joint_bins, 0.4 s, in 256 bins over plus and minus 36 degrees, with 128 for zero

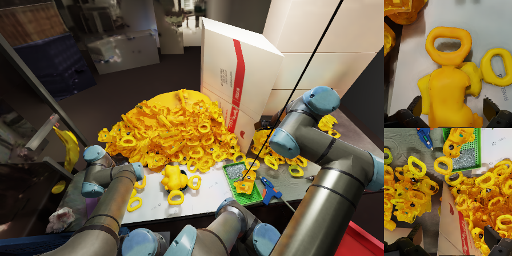R joints 45 -127 110 -96 -71 -40, 376 -301 424, 49 -1 -87, 0 100 -1, 88. L joints 102 -103 138 -128 -91 -89, 307 434 99, 6 -1 -100, -98 -20 -5, 87. Camera -91 29 943, 69 0 -73, -2 -100 -2

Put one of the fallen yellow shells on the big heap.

128 128 128 128 128 128 255 129 140 133 111 128 129 255
